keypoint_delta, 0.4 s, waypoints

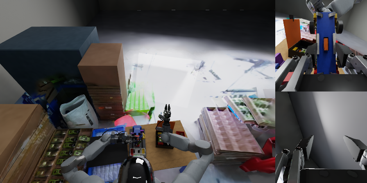R 280 914 732, 9 -62 78, 14 -77 -63, 67. L -6 1140 499, 100 3 0, 0 -25 -97, 40. Camera 1436, 0 71 71, 100 0 0

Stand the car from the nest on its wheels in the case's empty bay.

R493568462435458476413476444 L501498500500501511500496491
